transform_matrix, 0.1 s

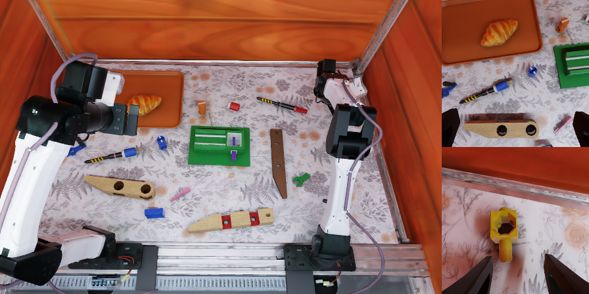R 528 -476 37, 16 -70 -70, -97 -23 1, 44. L 274 239 332, 58 -9 -81, -16 -99 -1, 90. Camera -146 5 957, 48 -2 -88, 0 -100 3
right matrix: 0.165 -0.973 0.160 0.528 -0.679 -0.230 -0.697 -0.476 0.715 0.007 -0.699 0.037; gripper: 0.044
left matrix: 0.800 -0.156 0.579 0.274 -0.131 -0.988 -0.086 0.239 0.585 -0.007 -0.811 0.332; gripper: 0.090

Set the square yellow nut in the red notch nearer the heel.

right matrix: 0.181 -0.965 0.192 0.538 -0.684 -0.264 -0.680 -0.478 0.706 -0.009 -0.708 0.027; gripper: 0.046
left matrix: 0.800 -0.157 0.579 0.274 -0.132 -0.988 -0.085 0.240 0.585 -0.008 -0.811 0.331
